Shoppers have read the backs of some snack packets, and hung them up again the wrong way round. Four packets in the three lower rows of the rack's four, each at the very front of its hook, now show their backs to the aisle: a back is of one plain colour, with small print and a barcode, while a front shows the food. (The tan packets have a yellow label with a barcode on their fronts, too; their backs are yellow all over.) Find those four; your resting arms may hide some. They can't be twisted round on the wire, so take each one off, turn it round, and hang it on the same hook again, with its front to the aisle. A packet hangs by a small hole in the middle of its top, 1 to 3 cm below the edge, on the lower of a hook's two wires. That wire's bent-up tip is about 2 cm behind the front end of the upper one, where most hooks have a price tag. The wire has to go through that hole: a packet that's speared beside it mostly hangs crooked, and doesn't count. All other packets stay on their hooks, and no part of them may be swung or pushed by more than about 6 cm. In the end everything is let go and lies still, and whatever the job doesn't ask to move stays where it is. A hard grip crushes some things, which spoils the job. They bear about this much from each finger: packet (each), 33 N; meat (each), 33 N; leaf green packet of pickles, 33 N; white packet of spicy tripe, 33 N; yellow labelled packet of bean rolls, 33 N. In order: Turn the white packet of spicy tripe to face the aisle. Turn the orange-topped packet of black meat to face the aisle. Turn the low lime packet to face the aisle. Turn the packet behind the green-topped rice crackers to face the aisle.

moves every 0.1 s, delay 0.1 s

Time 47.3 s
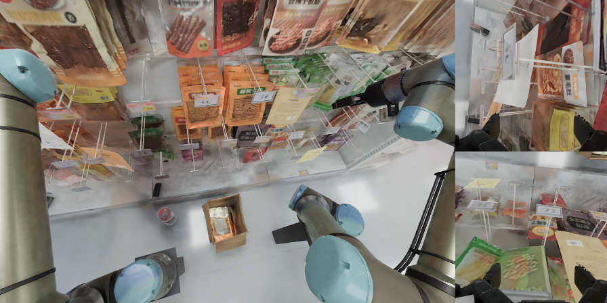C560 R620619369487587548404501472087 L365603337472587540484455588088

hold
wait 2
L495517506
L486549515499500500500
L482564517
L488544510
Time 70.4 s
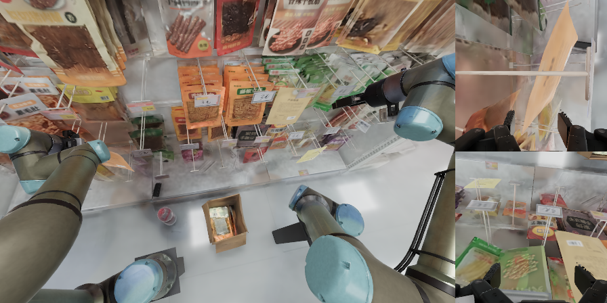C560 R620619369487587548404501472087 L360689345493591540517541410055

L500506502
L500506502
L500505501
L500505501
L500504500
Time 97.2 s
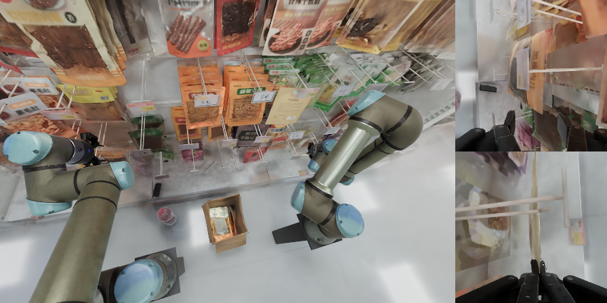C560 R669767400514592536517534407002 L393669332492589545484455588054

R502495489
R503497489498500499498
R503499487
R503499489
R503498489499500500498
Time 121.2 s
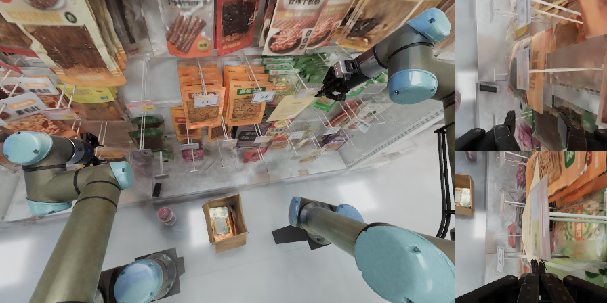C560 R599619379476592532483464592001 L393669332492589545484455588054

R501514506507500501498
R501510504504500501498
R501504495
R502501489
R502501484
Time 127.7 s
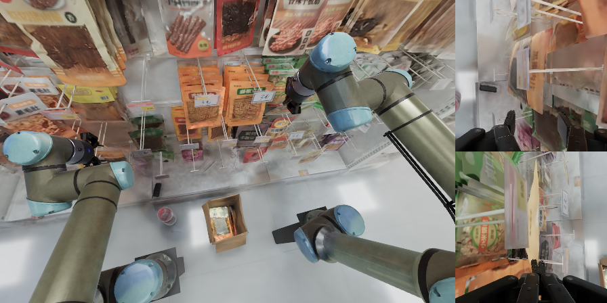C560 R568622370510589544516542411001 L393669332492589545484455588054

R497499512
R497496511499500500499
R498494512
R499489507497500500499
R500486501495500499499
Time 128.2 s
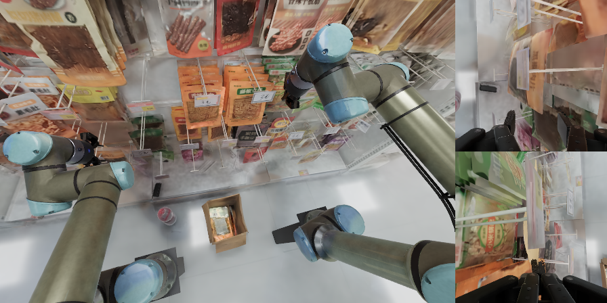C560 R567620375510590542516541410001 L393669332492589545484455588054

R500483497494500499499
R500483497494500499499
R500490498497500500499
R500495500
hold
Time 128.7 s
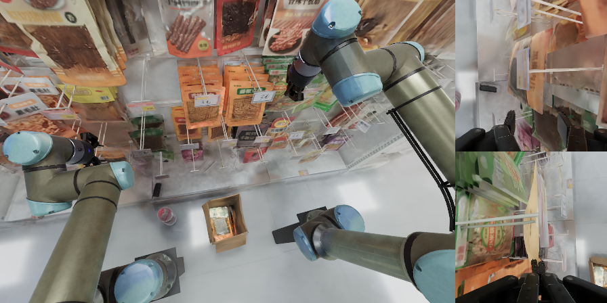C560 R567614373511593536517534407001 L393669332492589545484455588054

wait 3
R499499503
R499499505
R498499506
R499499506
R499499506
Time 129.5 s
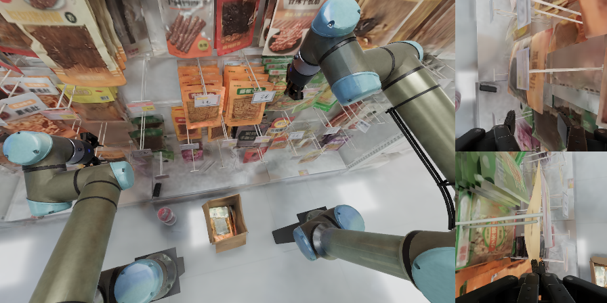C560 R567614375511593536517534407001 L393669332492589545484455588054

R499500505
R499501504
R499502504
R499502504
R499502503
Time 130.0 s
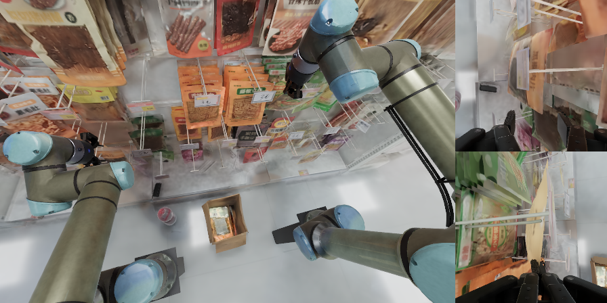C560 R566614376511593536517534407002 L393669332492589545484455588054

R500502503
R500502503
R500503503
R500503502
R500503502
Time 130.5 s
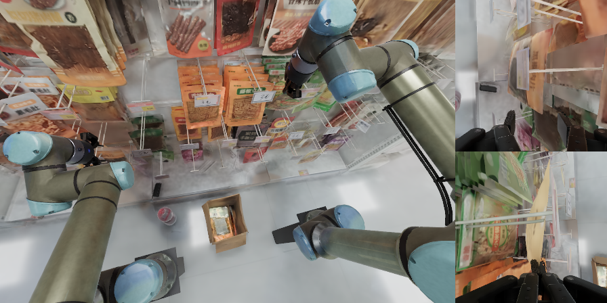C560 R566615377511593536517534408002 L393669332492589545484455588054

R500503502
R499503503
R499503503
R500503503
R500503502
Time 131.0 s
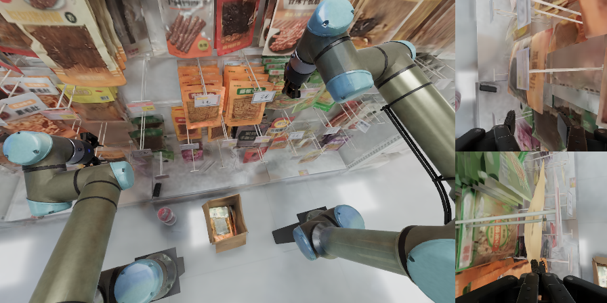C560 R566615378511593536517534408002 L393669332492589545484455588054

R500503502
R500502501
hold
hold
hold
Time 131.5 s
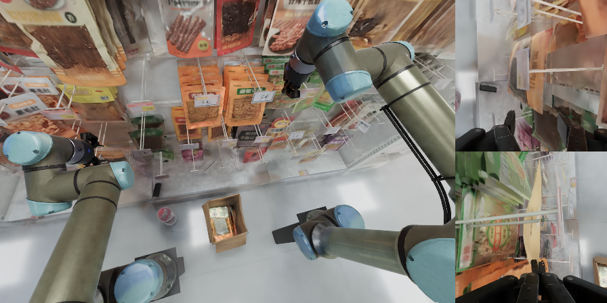C560 R566616378511593536517534408002 L393669332492589545484455588054

R499504504501500500498
R499507508503500500498
R498507511504500500498
R498505510504500500498
R498502506502499501514
R499502503501499501508
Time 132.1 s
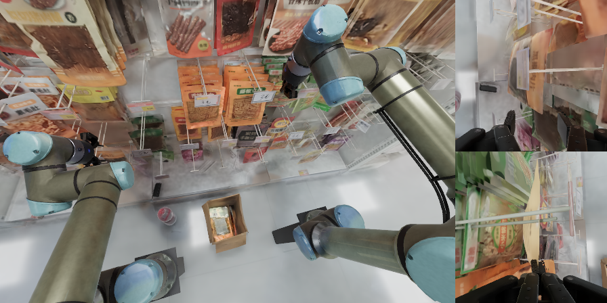C560 R565618382511591541517539409002 L393669332492589545484455588054

R500501501500500500508
R500500500
R500499500500500500504
R499499500500500500505
R499499500500500500505
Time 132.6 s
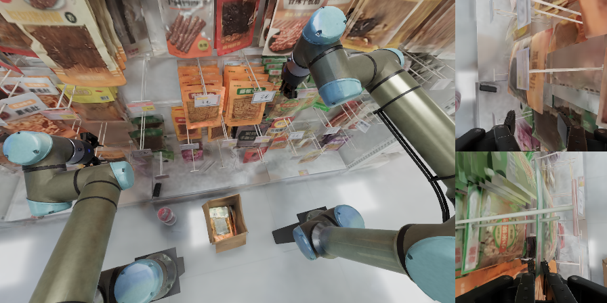C560 R565618383510591541517539409014 L393669332492589545484455588054

R500499501
R499496498500500500511
R499491496500500500511
R497474488502500501527
R496461481504500501518
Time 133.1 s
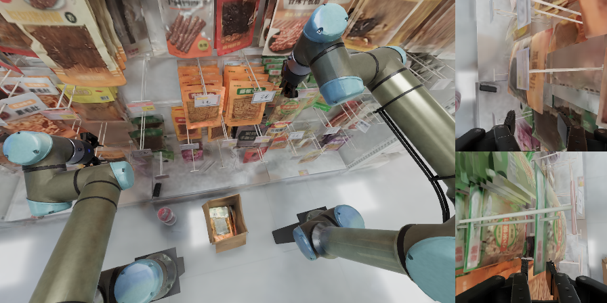C560 R565615381510591541517539409025 L393669332492589545484455588054

R494451476506500501528
R494452476506500501517
R499453470504500500512
R504455463
R505472474
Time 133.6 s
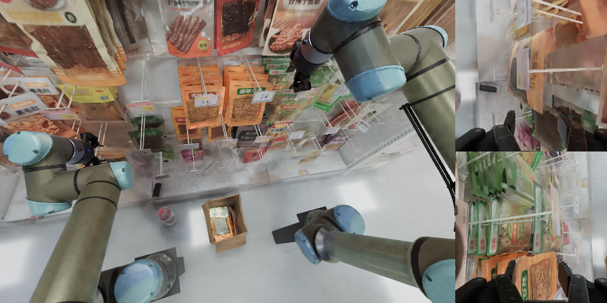C560 R564594368509588547516545412053 L393669332492589545484455588054

R502488489
hold
hold
hold
hold
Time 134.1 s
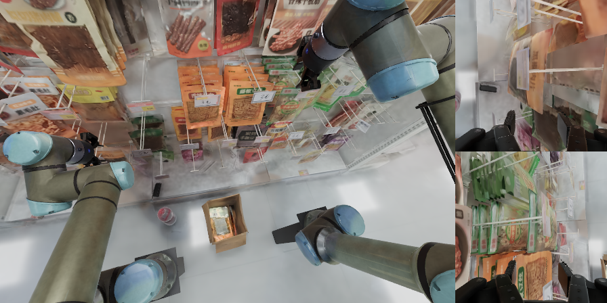C560 R565591366509588547516546412053 L393669332492589545484455588054

hold
hold
hold
hold
hold
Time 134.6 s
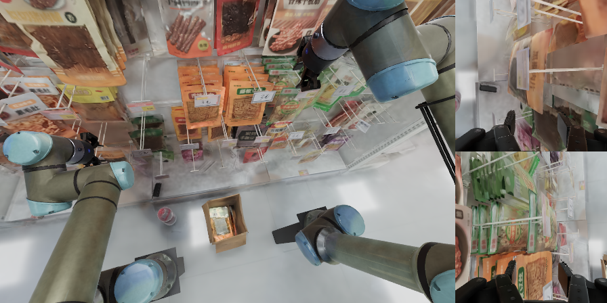C560 R565591366509588547516546412053 L393669332492589545484455588054

hold
hold
hold
hold
hold
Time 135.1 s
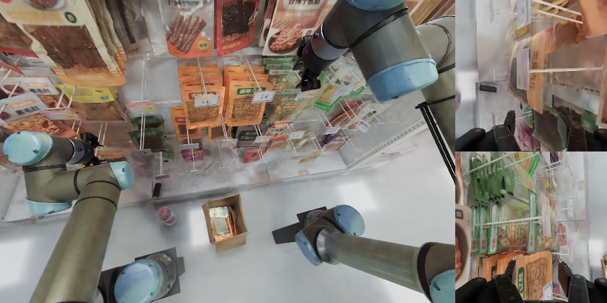C560 R565591366509588547516546412053 L393669332492589545484455588054

done
